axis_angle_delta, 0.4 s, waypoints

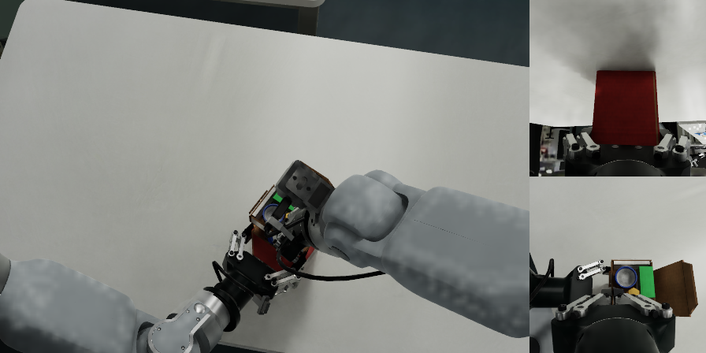R 445 -42 172, 21 35 -91, 85 -52 0, 2. L 475 -58 74, 77 -49 -41, 53 85 -1, 79. Camera 104 -50 1204, 38 3 -92, 7 -100 0

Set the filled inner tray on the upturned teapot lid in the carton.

right position: -0.2 -0.6 0.1; rotation: 0.08 -0.67 -0.73 0.8; gripper: 0.0
left position: 0.0 0.0 0.0; gripper: 7.2
